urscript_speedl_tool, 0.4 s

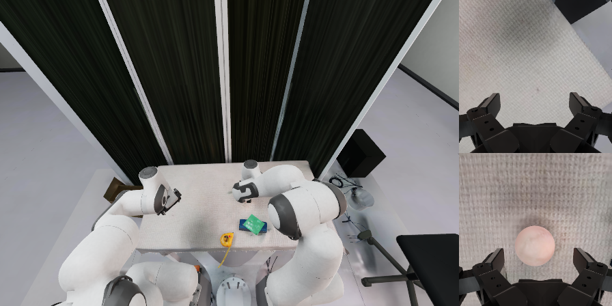R 90 1043 536, 1 100 0, 2 0 -100, 85. L -332 904 400, 0 100 1, -66 0 -75, 85. Camera 1119, -2 76 65, 100 2 0

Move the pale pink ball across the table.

speedl(in_tool([-0.001, 0.000, 0.054, 0.00, 0.00, 0.00]), a=5) # right
rq_move(0) # right
speedl(in_tool([0.000, 0.000, 0.000, 0.00, 0.00, 0.00]), a=5) # left
rq_move(0) # left
